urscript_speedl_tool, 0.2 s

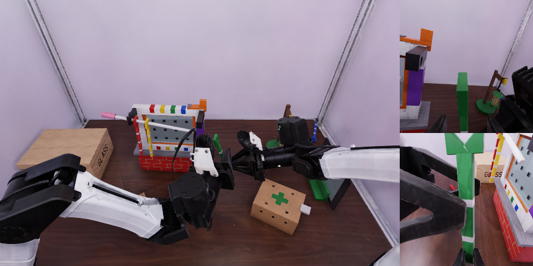R 77 477 438, -96 28 9, 7 -8 99, 10. L 48 422 428, 32 -11 94, 91 -25 -34, 42. Camera 663, -1 64 77, 100 1 0

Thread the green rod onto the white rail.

speedl(in_tool([0.000, 0.000, 0.000, 0.00, 0.00, 0.00]), a=5) # right
rq_move(255) # right
speedl(in_tool([0.000, -0.001, -0.002, 0.00, 0.00, 0.00]), a=5) # left
rq_move(140) # left
